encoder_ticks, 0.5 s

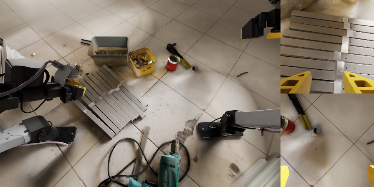R joints -12 76 99 -84 -6 -11, 272 -438 311, 49 1 -87, 2 -100 -1, 94. L joints -40 38 32 -39 1 -3, 176 249 145, 54 -47 -70, -62 -78 5, 37. Camera -82 -4 559, 47 -2 -88, -3 -100 1
1917,2909,3169,1092,1979,1927,94,1588,2476,2415,1600,2058,2012,37

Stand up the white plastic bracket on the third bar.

1917,2909,3169,1092,1979,1927,94,1459,2477,2287,1760,1992,1967,31
